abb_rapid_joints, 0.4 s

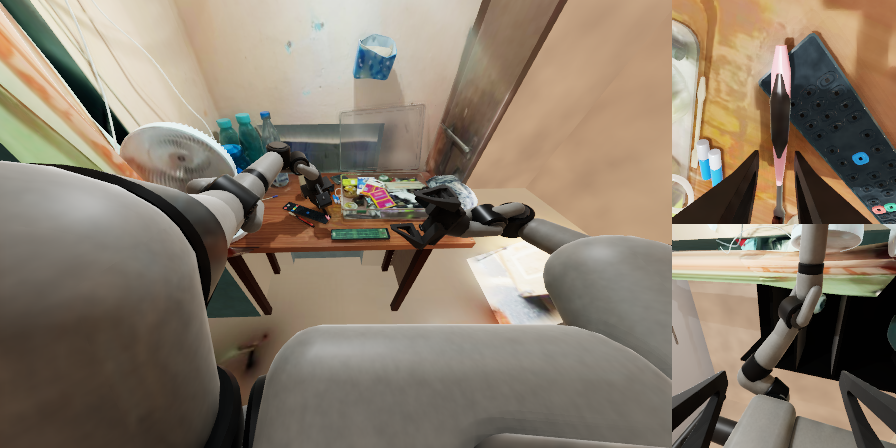R joints -4 74 -10 -125 134 66 -39, 362 -86 205, -4 95 30, -1 30 -95, 89. L joints -53 13 -24 -47 -55 -61 -72, 623 114 21, 8 -18 -98, -35 92 -20, 28. Torso joints 560. Base. Camera 64 62 461, 72 0 -70, 0 -100 0
T_ROB_R: MoveAbsJ [-4.1,74.1,-10.0,-125.0,133.9,66.1,-39.1], vmax, fine, tool0;
T_ROB_R: g_MoveTo 89.2;
T_ROB_L: MoveAbsJ [-53.2,12.7,-24.0,-46.7,-54.7,-61.2,-71.7], vmax, fine, tool0;
T_ROB_L: g_MoveTo 27.7;
Set_torso [560.0];
Set_base [0.0,0.0,0.0];

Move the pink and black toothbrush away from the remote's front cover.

T_ROB_L: MoveAbsJ [-53.3,11.7,-22.9,-45.9,-56.2,-62.1,-71.3], vmax, fine, tool0;
T_ROB_L: g_MoveTo 0.0;
